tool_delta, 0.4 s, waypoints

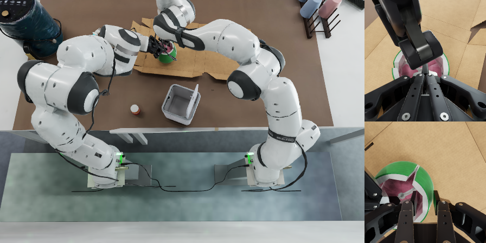R -64 1048 729, 0 100 -2, 66 1 75, 29. L -93 1050 686, 68 69 23, 34 -1 -94, 0. Camera 1131, 0 96 27, 100 0 0

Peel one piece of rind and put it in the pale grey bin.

R497504499499500500471 L485495510500497501500
